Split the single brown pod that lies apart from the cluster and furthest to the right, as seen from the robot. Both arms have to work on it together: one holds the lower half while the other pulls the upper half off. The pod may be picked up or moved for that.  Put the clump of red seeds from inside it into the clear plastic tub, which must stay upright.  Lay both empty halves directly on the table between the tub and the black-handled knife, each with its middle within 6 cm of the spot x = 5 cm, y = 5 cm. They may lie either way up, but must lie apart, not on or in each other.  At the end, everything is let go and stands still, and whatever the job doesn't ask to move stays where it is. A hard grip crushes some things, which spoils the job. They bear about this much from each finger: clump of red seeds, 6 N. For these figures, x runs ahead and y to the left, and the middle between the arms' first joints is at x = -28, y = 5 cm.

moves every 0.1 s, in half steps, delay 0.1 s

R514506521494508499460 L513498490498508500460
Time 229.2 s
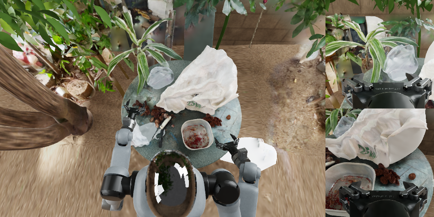C566 R593789329480556581597501523102e580752183 L454784393518523595598501481102e429783233

R529514539488516497460 L526498479496514500460
R531510557485520496460e637470541 L535496472494518503460
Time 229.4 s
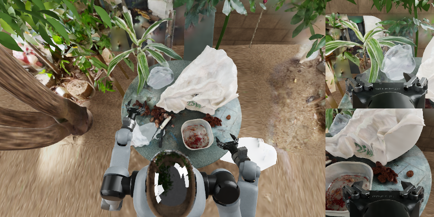C566 R596791331484559579598502518084e583753185 L456784392522524595597500477082e427782232

R533512563484522498472e719398550 L541496469492522503474e434478501
R520526538481514496484e691396553 L530494477494516503486e436478505
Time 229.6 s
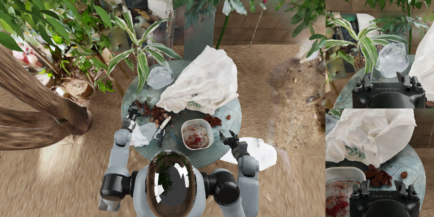C566 R600790337491561579600503510058e595751189 L460784389528527592596500471056e423781232

R527536539477516495493e665414586 L529496475494518505494
R533534547475520497500 L545498467492524503500
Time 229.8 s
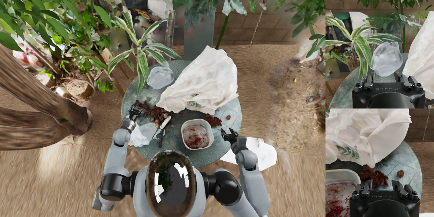C566 R602792342496566575600503502048e613742196 L463783387534529590594501465048e417779233

R524518538485512496500 L532496476494516503500
R525516541488514497500e564478587 L533496474494516503500
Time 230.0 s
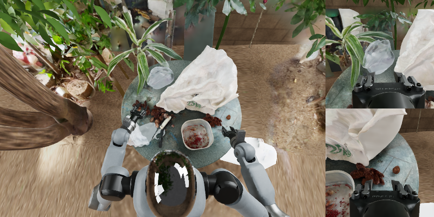C566 R605795346502572570600502495047e625737206 L467783384540532586591500458047e413777233

R534526549480524502500e569480615 L548494464494524503500e440472517
R527512539488514497500 L532494476496518502500e443472516
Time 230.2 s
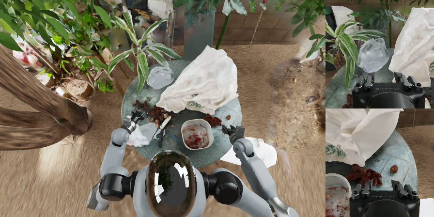C566 R608798349506576565599503488047e631736214 L471783381546534582587500452047e410776234

R526512537488516499500 L530496477496518504500
R529528541480524504500e551454615 L545496467492524505500
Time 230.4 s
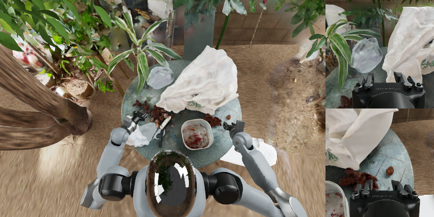C566 R610798353509578562599501484047e635735221 L473783379549535580585500447047e405773236

R538526554480528502500e547456630 L550492462492526505500
R545526545478526500500 L548492464494526505500e440462541
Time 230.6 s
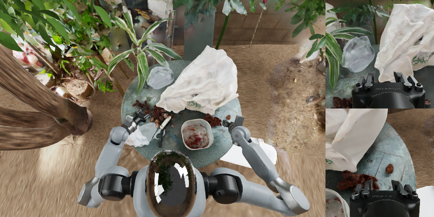C566 R612803357513584553596503472047e640732235 L479782375557539573579500439047e400771239

R522516532488516501500 L530496477496516504500e445462532
R513514529492516505500e495522547 L522496483499512506500
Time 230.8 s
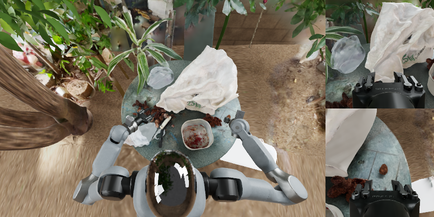C566 R616805360517587546594500466047e641733243 L483782371562541567574499433047e396768242

R512522521489518507500e496514553 L532496476496516504500
R519516522490516503500 L526496481496514502500e465470530
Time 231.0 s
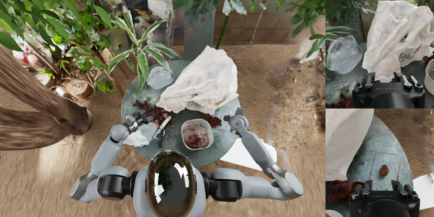C566 R617807363517589542591501459047e640736248 L486782369564543564570500429047e391765245

R510516517492514503500 L519498486498510502500e461464529
R505516511492512505500e500498534 L517500486498510504500
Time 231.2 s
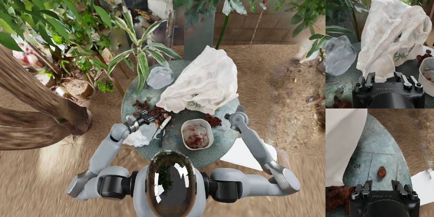C566 R619809364519591538589501454047e639738252 L488781368567544560567499426047e388762248

R505514509492510505500e508480531 L517498486498508502500
R515508508494508501500 L513498490498508502500e474472523
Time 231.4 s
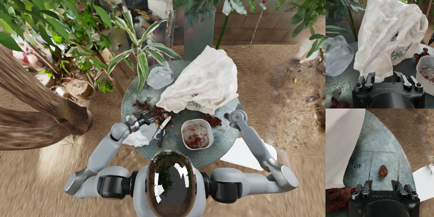C566 R618810365518592534587502451047e639739255 L490781366568545558565500424047e386760251

R509504505 L507500493e468464522
R502506502498504502500 L502500498
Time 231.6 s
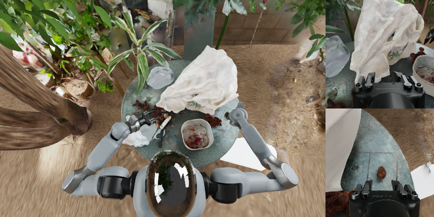C566 R619811366519593532586501449047e639738258 L491781365569546555563499422047e384758253

R502508502496504502500e510476517 L509502493500504500500
R504510504496506502500e511470523 L511498491500506500500e478470523
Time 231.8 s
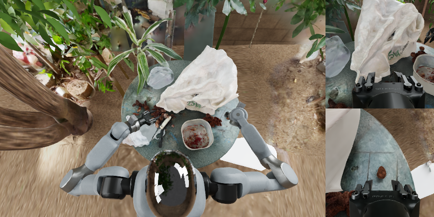C566 R619812366518593531585501448047e639737258 L492781365570546555562500422047e382755254

R513506505496506500500 L509498493498506502500e471462529
R506504501 L504502498
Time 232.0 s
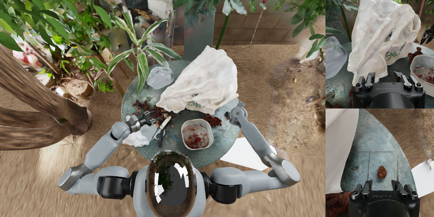C566 R619813366518594530584501446047e640735260 L493781364571546553560499420047e380753256

hold
Re505488508 Le494490503
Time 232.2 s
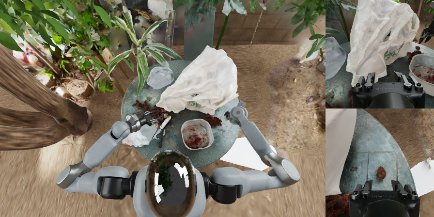C566 R620813367518594529584501445047e640735261 L494780364571547552559500420047e379751258

Re505488508 Le494490503
R506500499
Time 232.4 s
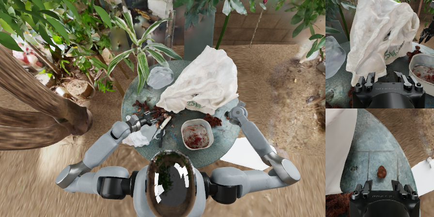C566 R619813367517594529584501445047e640734261 L494781363571547552559499420047e378751258

R502500500
hold
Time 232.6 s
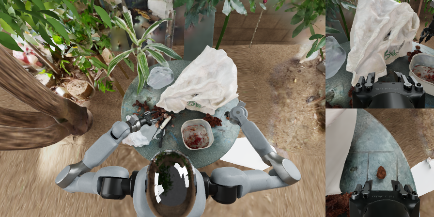C566 R620813367518594529584501445047e641734261 L494781364571547552559500420047e378750258

hold
hold
hold
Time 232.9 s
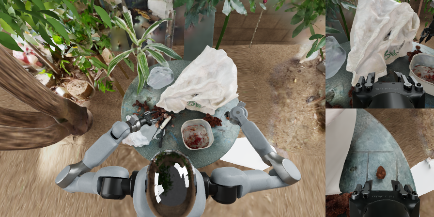C566 R620813367518594529584501445047e641733261 L494781364571547552559500420047e378750258

hold
hold
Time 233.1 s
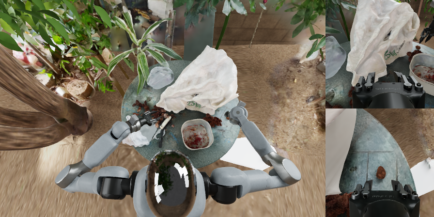C566 R620813367518594529584501445047e641733261 L494781364571547552559500420047e378750258

R505516508500504500500
R508530513500506500500
R506542515498508500500 Le485476510
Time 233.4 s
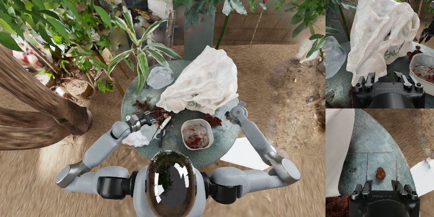C566 R621815367518594529583501444047e640734262 L494781364571547552559500420047e378750258

R508542517500508500500e491510523 Le481468514
R508538517500506500500e495504523
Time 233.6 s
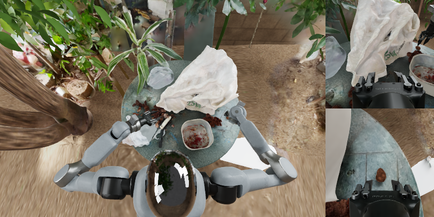C566 R621819369519594528581501441047e639737264 L494781364571547552560499420047e377748259

R513534513500506498500
R507526511
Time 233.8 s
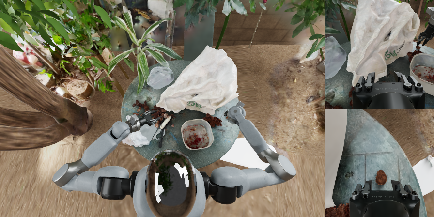C566 R623822371520594528580501439047e638737266 L494781364571547552560500420047e376747260

R501520506 Le481468514
R500510504498502500500 Le480464518
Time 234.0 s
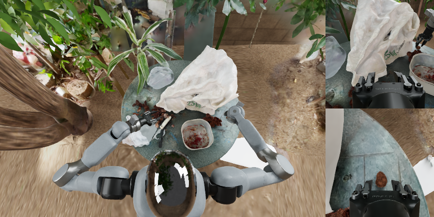C566 R623825372520594528579501438047e638738267 L494781364571547552559499420047e376746260

R498506502e503490510
R496502502500500500494e505486508
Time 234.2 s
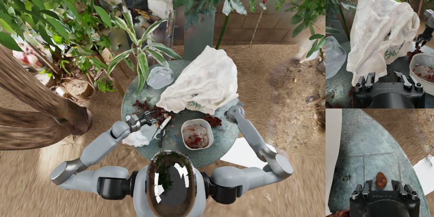C566 R624825372521594527578501438047e637739267 L494781364571547552559500420047e374744262

R502500500500500498494
R502500500500500500488
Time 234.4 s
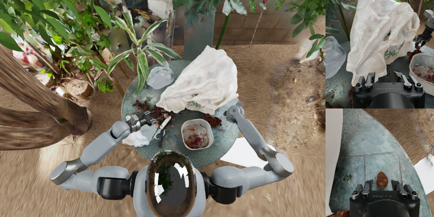C566 R623826372521594527578501438045e638737268 L494781364571547552559500420047e374744262

R500500500500500500488
R500502500500500500488
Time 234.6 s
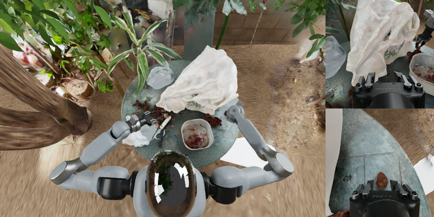C566 R623826372521594527578501438038e638737268 L494781364571547552559500420047e374743262

R500502500500500500488
R500500500500500500488
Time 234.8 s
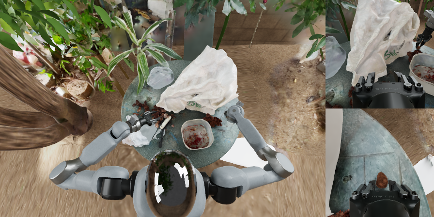C566 R623826372521594527578501438031e638737268 L494781364571547552559500420047e374743262

R500500500500500500488
R500500500500500500494
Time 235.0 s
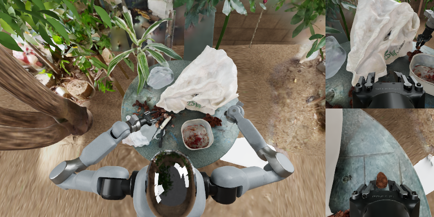C566 R623826372521594527578501438030e638737268 L494781364571547552559500420047e374743262

R500500500500500500494
R500500500500500500494
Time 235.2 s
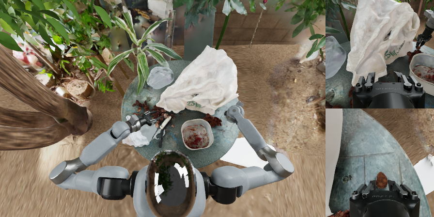C566 R623826372521594527578501438030e638737268 L494781364571547552560500420047e374743262

R500500500500500500504
R500494500502494500500 L510502497500506500500
R500486500502486498500 L519504494500512500500
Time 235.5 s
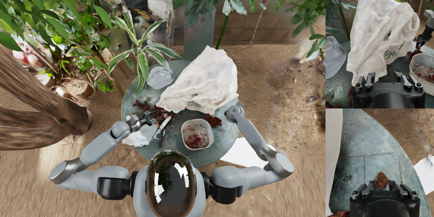C566 R623826372521594527578501438030e638737268 L494781364571547552560500420047e374743262

R498474496504478496500 L525506493500518500500e501496530
R494464499508472495500 L531508492500520500500e504496536
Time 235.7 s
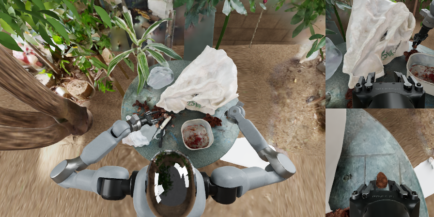C566 R624825372520594528581501441030e639736267 L496781363573547549556500417047e374743264

R491460495508468495500 L532512494500522502500
R489460491508464497500 L537512492500524500500
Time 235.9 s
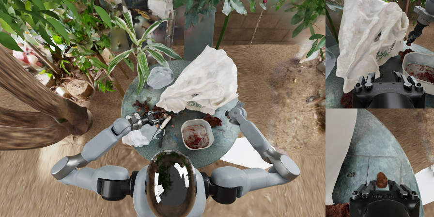C566 R623820373518592534588501452030e641731264 L500782361578547542547500412047e375743268

R483460490508464497500e523438469 L536510494500524500500
R484460486508464495500e519438472 L537510492500524500500
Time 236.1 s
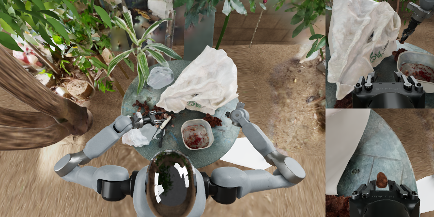C566 R621816372514591539593501464030e643726261 L504783360581547535539500408047e377745272

R474460487508462497500 L538510494500522500500
R474462485508464497500 L537512492498522500500
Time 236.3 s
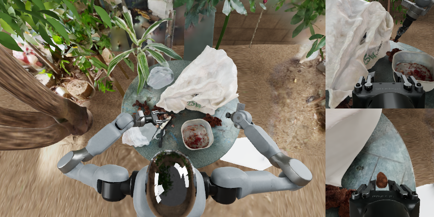C566 R620813371510590542597501474030e645721259 L507783360583547529533500405047e379746275

R468468480508466499500 L537512492500524500500e524506550
R463470476508464499500 L537512492500524500500e526504551
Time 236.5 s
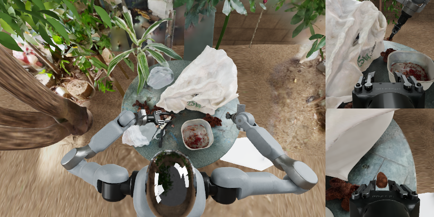C566 R616808370504588547600501490030e646715254 L512784358586547520522500403047e382748281

R457472473508464499500 L537514492498524500500
R452474471508464501500 L539512492500524500500
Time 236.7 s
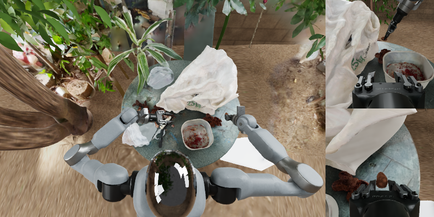C566 R612805368497587550600501503030e647710251 L516785357588547512513500401047e385749286

R446478468508464501500 L540514494500524502500
R448480468508466501500 L539514492498524502500
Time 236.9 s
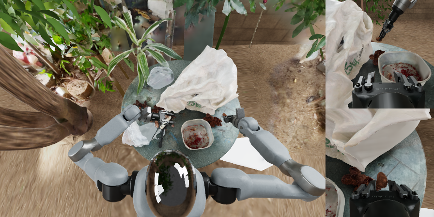C566 R608803366492585552599501514030e647707249 L520786356588547506506500400047e387750290

R442484466508464503500 L539512492500524500500
R442488464508464501500 L539514492500522500500
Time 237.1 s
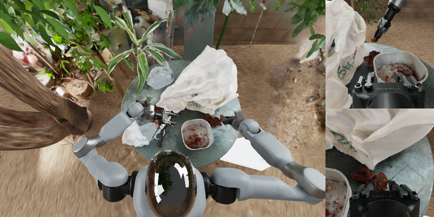C566 R601801362483583553596501530030e647702246 L525787354588547496495500400047e393752296

R439492463506464503500 L541516489498522500500
R433492463507464505500 L543516489498524500500
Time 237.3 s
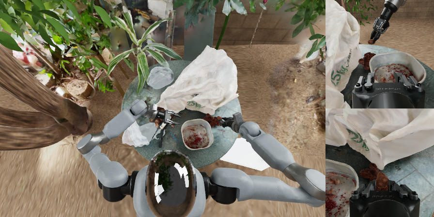C566 R595799359475581553591501542030e647699245 L530788353588547488486500401047e397752301

R437494463506466503500 L543518489500524502500
R435496461507464505500 L543518489500524502500
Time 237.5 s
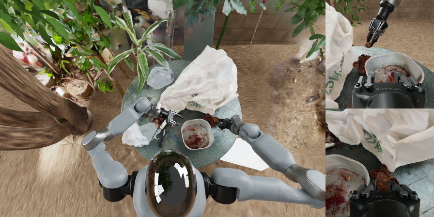C566 R589799356467579551584501554030e647697244 L534790351586547480477500403047e403753306

R433498461507464505500 L541516489500522500500
R435500463505466506500 L539518492498520500500
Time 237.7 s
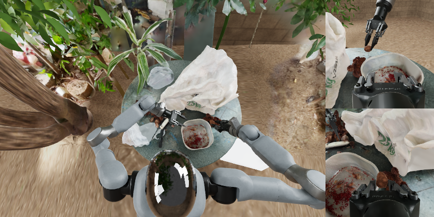C566 R582798352459577549576500564030e647697244 L539791350584547473469501405047e409753310

R457500477502480504500 L522514496498510502500
R462500482502482504500 L522512496500508502500
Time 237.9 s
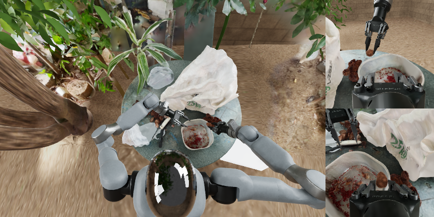C566 R576798348453576545569501572030e647697244 L543792348582547467463500407047e414753314

R455500477505478506500 L523512491500512502500
R460500480503482506500 L527510489500512500500
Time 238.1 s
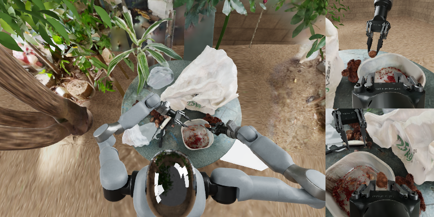C566 R574798347450575543566500575030e647698244 L544793349581547466461500408047e415753315

R468502481500484504500 L519512494500506500500
R470500487502486504500 L515512494498506500500
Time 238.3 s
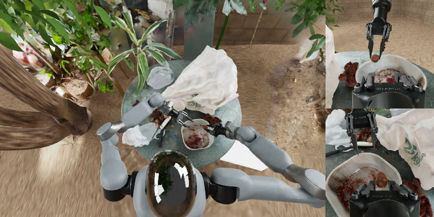C566 R569798344445573539559501581030e647699245 L548794347580547462457501410047e420753317

R477500491502488502500 L515508492498506500500
R481502492502490502500 L514508496e512488515
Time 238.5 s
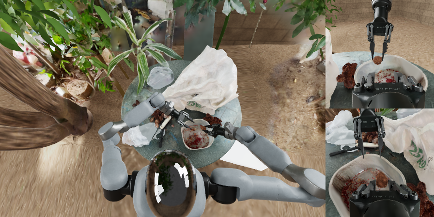C566 R567798343442572538556501583030e647700245 L549795346579547460455500411047e421754318

R488500497 L508506495500502502500e503486512
R492500497500496502500 L504506498
